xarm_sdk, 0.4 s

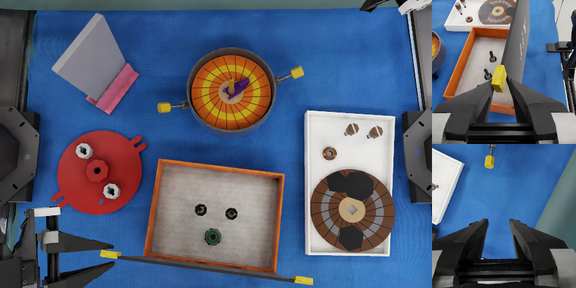R 217 -224 244, -11 27 -96, 91 41 0, 25. L -181 157 237, 12 -86 -49, -99 -8 -11, 17. Camera -141 -7 792, 21 2 -98, 1 -100 -2
right.set_servo_cartesian([216.7, -224.3, 243.8, 179.7, -16.8, 114.2])
right.set_gripper_position(311)
left.set_servo_cartesian([-180.7, 157.5, 237.3, -167.8, -60.1, -96.0])
left.set_gripper_position(215)

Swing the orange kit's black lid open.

right.set_servo_cartesian([216.7, -224.2, 243.9, 179.7, -16.9, 114.3])
right.set_gripper_position(325)
left.set_servo_cartesian([-215.9, 160.9, 242.2, -154.2, -57.7, -112.7])
left.set_gripper_position(212)
